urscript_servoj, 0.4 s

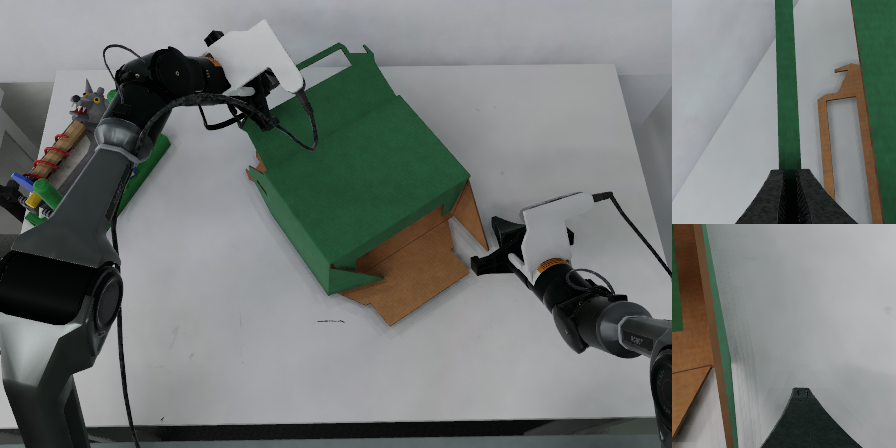R joints 3 100 -26 -21 -36 8, 369 -228 46, 79 28 -54, 32 -95 -1, 0. L joints -13 119 -107 -33 44 67, 538 101 169, 55 -44 -71, -79 -54 -29, 9. Camera 4 -3 850, 42 1 -91, 0 -100 -1
servoj([0.0555, 1.7445, -0.4560, -0.3644, -0.6224, 0.1366]) # right
rq_move(255) # right
servoj([-0.2239, 2.0827, -1.8612, -0.5707, 0.7667, 1.1727]) # left
rq_move(231) # left

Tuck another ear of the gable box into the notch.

servoj([0.2173, 1.7376, -0.4373, -0.2485, -0.6845, 0.0801]) # right
servoj([-0.2239, 2.0819, -1.8612, -0.5707, 0.7673, 1.1736]) # left
rq_move(255) # left
